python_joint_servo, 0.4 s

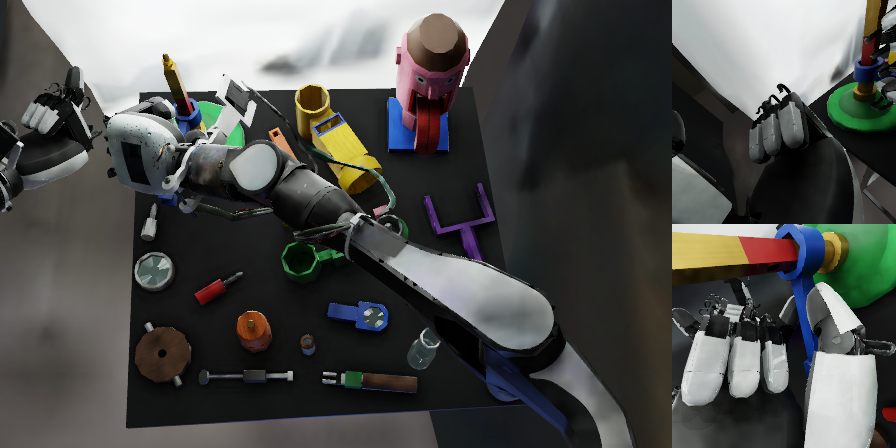R joints -14 -121 118 -112 21 -15, 582 178 81, 24 -1 -97, -13 -99 -2, 10, tips 43 84 58, 44 49 63, 24 70 -1, 38 69 -17, 50 68 -32. L joints 56 -81 134 50 -52 144, 660 358 131, 96 21 21, 29 -71 -64, 97, tips 19 -127 78, 16 -4 80, 20 -72 15, 37 -71 4, 53 -69 -8. Camera 150 -3 854, 37 -2 -93, -3 -100 0
right.servo_j([-0.243, -2.111, 2.059, -1.949, 0.360, -0.261])
right.gripper.move(0.010)
right.move_thumb(0.043, 0.084, 0.058)
right.move_index(0.044, 0.049, 0.063)
right.move_middle(0.024, 0.070, -0.001)
right.move_ring(0.038, 0.069, -0.017)
right.move_little(0.050, 0.068, -0.032)
left.servo_j([0.974, -1.419, 2.345, 0.881, -0.907, 2.517])
left.gripper.move(0.097)
left.move_thumb(0.019, -0.127, 0.078)
left.move_index(0.016, -0.004, 0.080)
left.move_middle(0.020, -0.072, 0.015)
left.move_ring(0.037, -0.071, 0.004)
left.move_little(0.053, -0.069, -0.008)

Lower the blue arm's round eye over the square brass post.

right.servo_j([-0.253, -2.125, 2.079, -1.930, 0.365, -0.280])
right.gripper.move(0.000)
